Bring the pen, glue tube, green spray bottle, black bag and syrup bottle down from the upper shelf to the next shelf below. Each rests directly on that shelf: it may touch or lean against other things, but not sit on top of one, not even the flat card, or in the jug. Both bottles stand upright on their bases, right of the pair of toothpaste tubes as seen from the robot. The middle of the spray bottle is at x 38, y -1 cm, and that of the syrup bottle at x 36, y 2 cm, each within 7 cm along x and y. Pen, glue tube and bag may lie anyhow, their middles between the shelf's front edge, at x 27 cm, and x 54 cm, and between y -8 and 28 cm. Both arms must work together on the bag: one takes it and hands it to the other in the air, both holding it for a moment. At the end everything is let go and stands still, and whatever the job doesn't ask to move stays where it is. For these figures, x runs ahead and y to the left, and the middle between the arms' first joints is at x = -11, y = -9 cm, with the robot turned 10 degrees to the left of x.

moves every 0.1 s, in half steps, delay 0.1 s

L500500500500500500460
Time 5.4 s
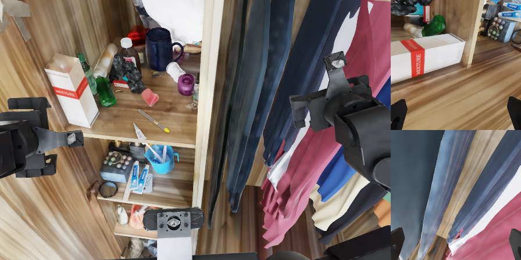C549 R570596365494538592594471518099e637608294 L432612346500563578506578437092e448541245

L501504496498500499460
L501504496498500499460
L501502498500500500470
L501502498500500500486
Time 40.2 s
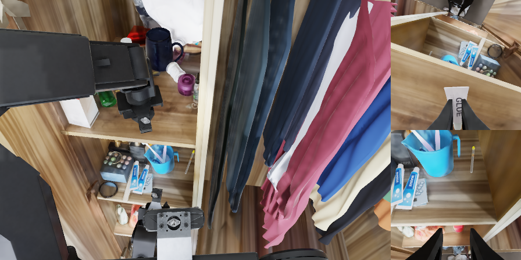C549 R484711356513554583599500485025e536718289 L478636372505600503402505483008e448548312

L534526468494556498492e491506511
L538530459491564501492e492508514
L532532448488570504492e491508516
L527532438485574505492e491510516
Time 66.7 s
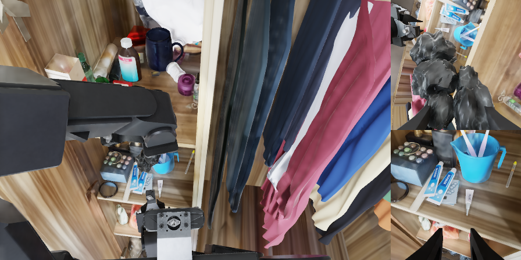C549 R476709357482546587598501520050e551711313 L486625351490591541474458587041e451538281

R506444481517496516533
R511434472522494520514e522510478
R517424468527492524505e526510478
R520422465525492523500
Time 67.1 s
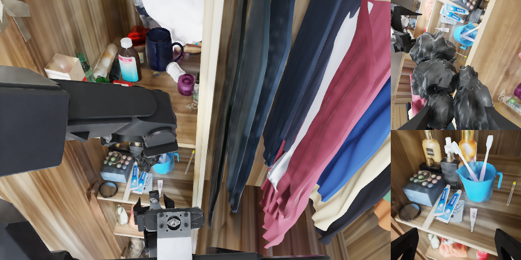C549 R477695353473527593596511524072e552712312 L486625351490591541474458587041e451538281

R518416466527492524500
R515412467529492525500
R513412467530490523500
R516410470532492523500e510498502
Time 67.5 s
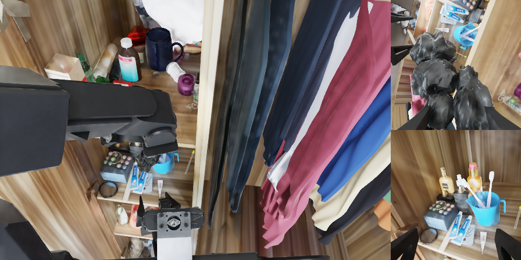C549 R480677346467501594592522532072e554712311 L486625351490590541474457587041e451538281

R517406473533492524500e507498503
R518416471527492524500
R514420465525490523500
R515414467530492523500
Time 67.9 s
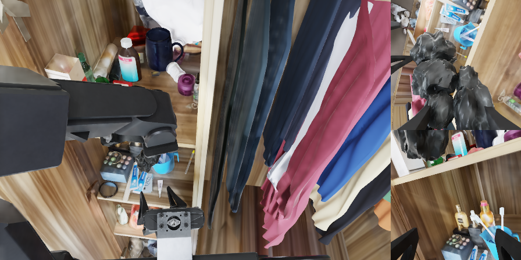C549 R483662341465480591587529540072e554712312 L486625351490590541474457587041e451538281

R513402479532492523500e487484533
R506400485531492525500e478480539
R491414522519494518500
R474420554511494511500
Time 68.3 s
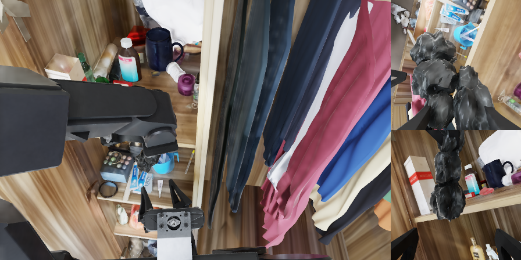C549 R483644341465459584580534550072e551707321 L486625351490590541474457587041e451538281

R482436551510500506500
R486464529507502503500
R484492517e491500501
R485492516e491502496
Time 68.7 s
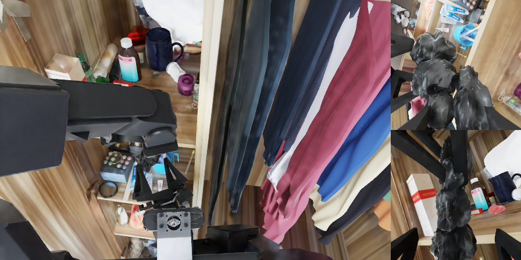C549 R482636347466454582579533551072e548702329 L486625351490590541474457587041e451538281

R491492516
R488496514
R486492514
R488490513
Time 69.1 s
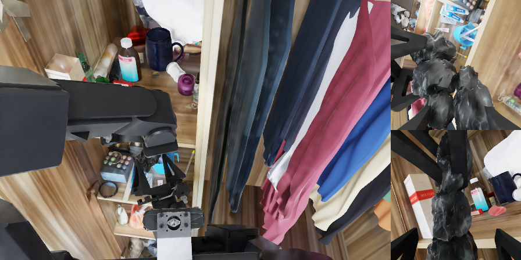C549 R481636350466455583579534551072e547702329 L486625351490590541474457587041e451538281

R491488507502498501460
R492492503502500501460
R493494501502500501460
R493494501503500499463
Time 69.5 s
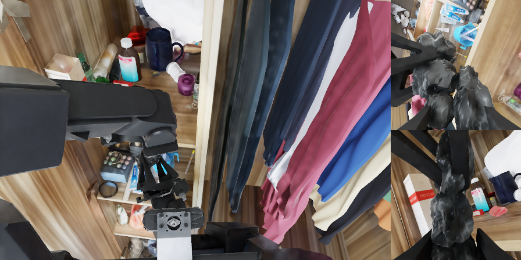C549 R480636350466455582579534551025e547702330 L486625351490590542474457587041e451538281

R497496503501500498476
R497496503500500500476
R497496503502500501476
R497496503
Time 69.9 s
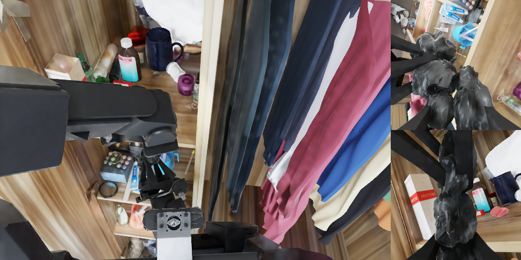C549 R480635350466455582579534551025e547701330 L486625351490590542474457586041e451538281

R497496501
Re498504495
L499504497
L499504497
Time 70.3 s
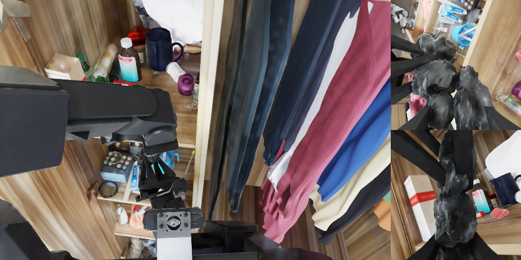C549 R480635351466454582579533551025e547701330 L486624352490590543474456586041e451538280

L499504497
L499504497
L499504497
L499504497
L499504497
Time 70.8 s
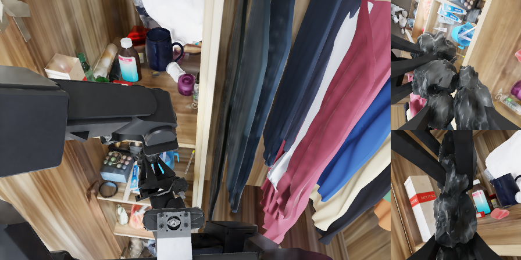C549 R480635350466454582579534551025e546701330 L486624352490590542475456586043e451538280

L499504497
L499504497
L499504497
L501504498498500499540
L501504498498500499540
L500502500500500500534
L503492510503498497513
L504488510
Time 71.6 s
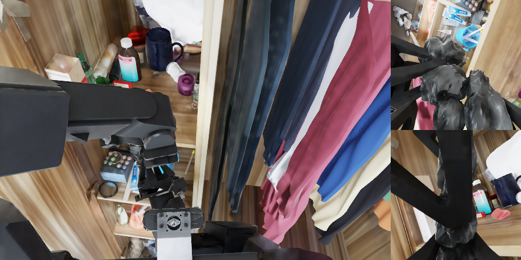C549 R480635350466454582579533552025e546701330 L485626350489591540476459588079e451538281

L503488508
L502492505
L502494505
L500496504
L501496503
hold
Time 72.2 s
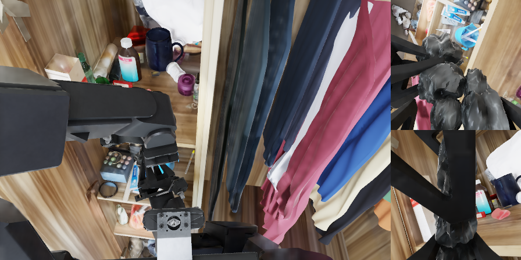C549 R480635351466453582578534552024e547701330 L486626351490591541475458587079e451538281

hold
R500520506
R497538514
R495564517499502493490
R497582523496506490490
R499584523494508489490e541528458
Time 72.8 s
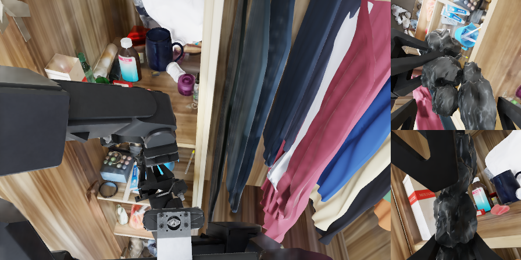C549 R479644353467453582579534551024e551703327 L486626351490591541475458587079e451538281

R501586518490512487490e526532450
R509588521486516486490
R508586518489518485490
R507560514492512488490
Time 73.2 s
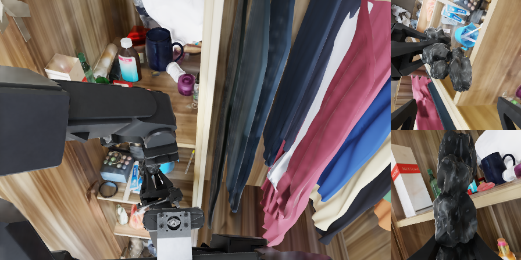C549 R479657355471460587584533543024e554708320 L486626351490591541475458587079e451538281

R507564509488514487490e509522456
R513572510489518485490e506526447
R510590508483520483490
R508584507485520483490
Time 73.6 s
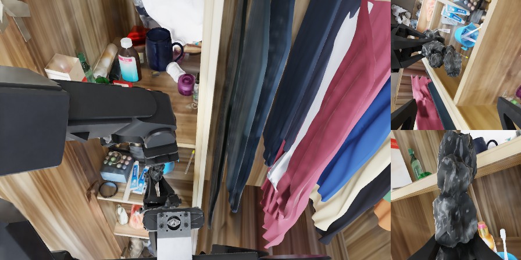C549 R481672357479472594592527529024e554712311 L486626351490591541475458587079e451538281

R509578510487520484490
R506576507487520484490e485524436
R502576505486520486490e480526427
R507586505481522488490
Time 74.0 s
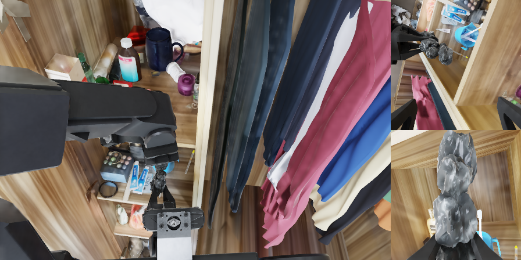C549 R483685358488481597597521516024e553715304 L486626351490591541475458587079e451538281

R506576507486520486490
R507572509487520484490
R508576507485520483490e470512445
R506578507486520486490e466512439
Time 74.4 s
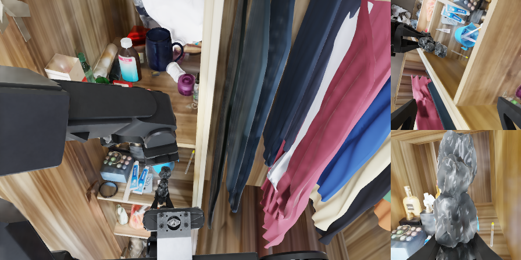C549 R485700360502491600599511499024e548718294 L486626351490591541475458587079e451538281

R513582516484522487490
R511576530486518488490
R517570537487518488490
R519554549493516491490e476498501
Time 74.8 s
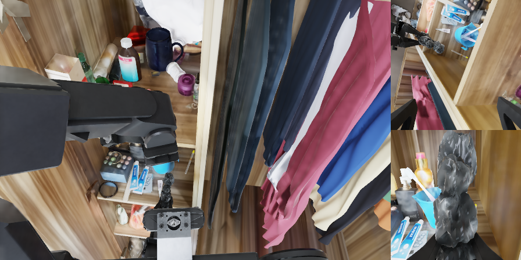C549 R488714363513500599599503487024e544718290 L486626351490591541475458587079e451538281

R518542561496512494490e478496511
R523536561495512496490
R521528565498510495490
R521522571499508497490
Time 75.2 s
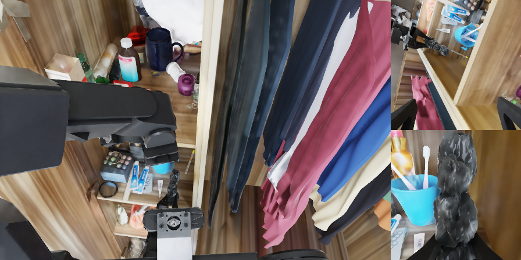C549 R493723375521502598598500479024e542718293 L486626351490591541475458587079e451538281

R519516566501506498490
R521516565501508498490
R521522567500508500490
R518516563500506500490e494484552
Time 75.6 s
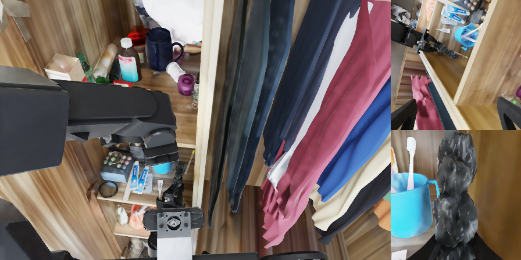C549 R497727387525502597597501475024e540716299 L486626351490591541475458587079e451538281

R517518554498506499490e499484551
R514512546502502494490
R516524536
R518524531499504497490
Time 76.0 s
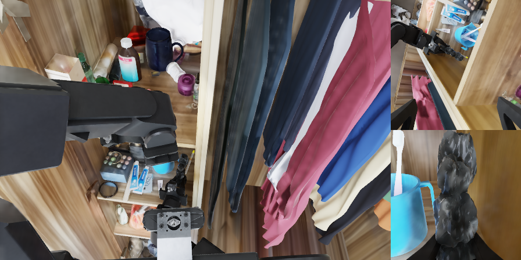C549 R499730395527501596596500473024e539714305 L486626351490591541475458587079e451538281

R512512524
R503510519e500490528
R497510514e500490526
R496502516
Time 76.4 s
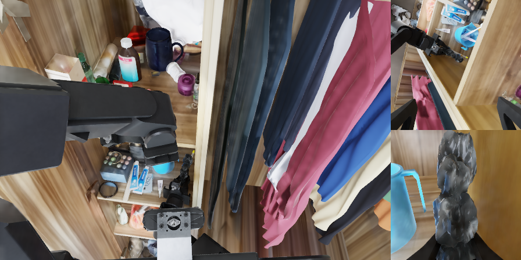C549 R500733398528502596596500472024e539713307 L486626351490591541475458587079e451538281

R504510512
R506516511
R507514514
R504506512e502492522
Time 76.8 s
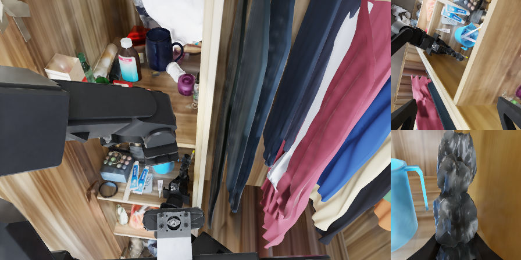C549 R501736398528501596596499472024e539713309 L486626351490591541475458587079e451538281

R499500508499502502537e501492520
R497496507501498498537
R501502503501500498531
R503502503501500498510
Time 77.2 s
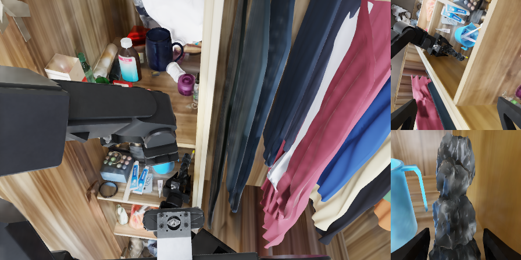C549 R501735399529501596596500471059e539712311 L486626351490591541475458587079e451538281

R505502504
R503500503
R499496504
R501498503
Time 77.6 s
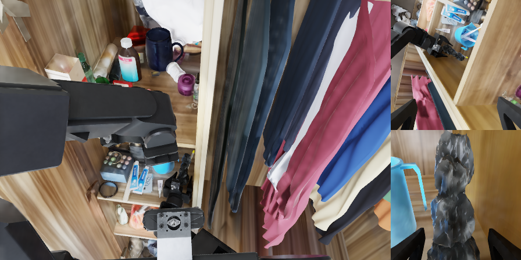C549 R501735400529502596596500471059e539712311 L486626351490591541475458587079e451538281

hold
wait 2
R495494485
R491488473
R482478449
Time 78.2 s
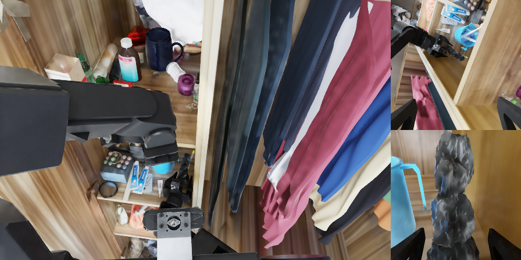C549 R500734399529502596596500471059e539712310 L486626351490591541475458587079e451538281

R481476430500496500500
R485488440e518512477
R489484446502494501500
R487478441
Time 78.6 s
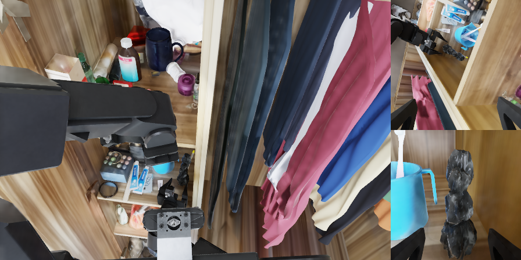C549 R496731388528503596596499472059e540714306 L486626351490591541475458587079e451538281

R481472434504494501500
R475482428501490503500
R482480428500490500500
R484480433500490500500
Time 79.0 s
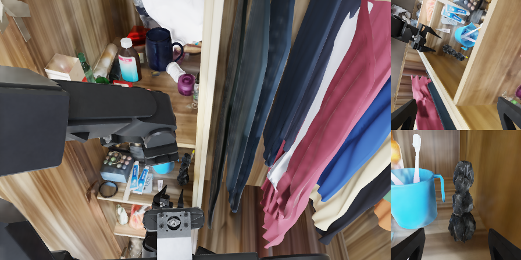C549 R492725376524502597597499476059e541715303 L486626351490591541475458587079e451538281

R478464426502490501500e509510471
R478452416502490501500e504508478
R479444423496492505500
R484420442502492501500
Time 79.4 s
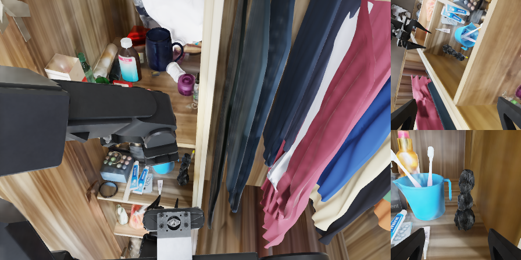C549 R485711361516499599599498484059e542717297 L486626351490591541475458587079e451538281

R497436464e498520415
R510452474493504506500e488520396
R514470482494506509500
R505480493498504510500
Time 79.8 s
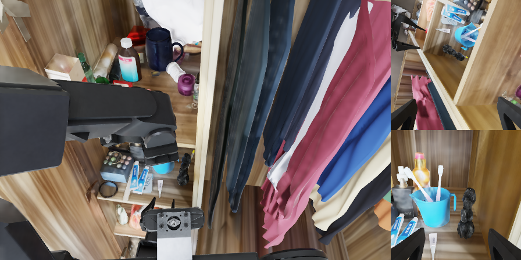C549 R486704356515501599599498485059e542718289 L486626351490591541475458587079e451538281

R504492500
R504494500
R503494499
R503494499
R503494499
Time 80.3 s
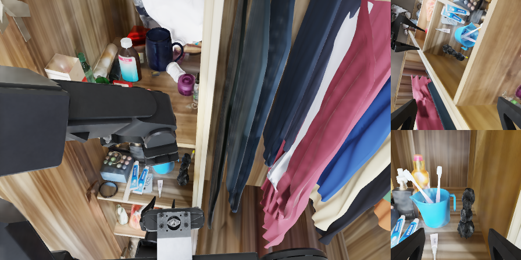C549 R486704356516501599599499484059e541719287 L486626351490591541475458587079e451538281

R500494500
hold
hold
hold
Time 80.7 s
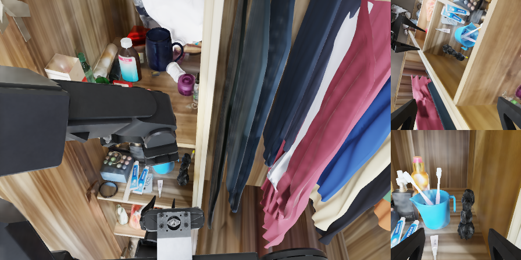C549 R486703357516501599599500484059e541719287 L486626351490591541475458587079e451538281

hold
hold
L500500500500500500473
L500500500500500500473
L500500500500500500485
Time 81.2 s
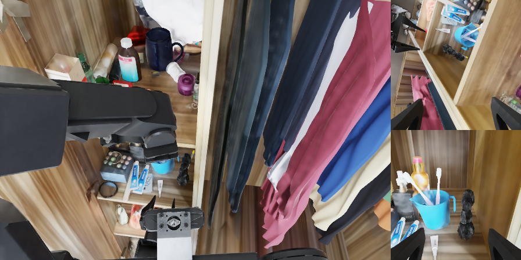C549 R486703357516501599599500484059e541719287 L486626351490591541475458587050e451538281

hold
hold
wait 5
L498496510502496501500e502500505
L494488541505484498500e502504522
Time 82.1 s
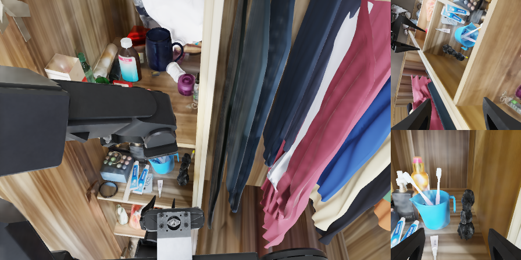C549 R486703357516501599599500484059e541719287 L485625351489590541474457587050e451538283

L489476582509468493500e500508549
L478472620512452487500e498514579
L460474643512438486500e499522599
L441476651512426487500e502532608
